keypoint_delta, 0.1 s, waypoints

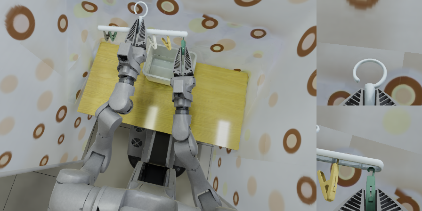R 102 670 394, 3 -13 99, 95 -30 -7, 14. L -74 620 484, 18 -1 98, 98 -12 -18, 14. Camera 1087, 0 97 23, 100 0 0

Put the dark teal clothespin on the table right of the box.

R501506494502499499494501501 L500500501487503501515500496
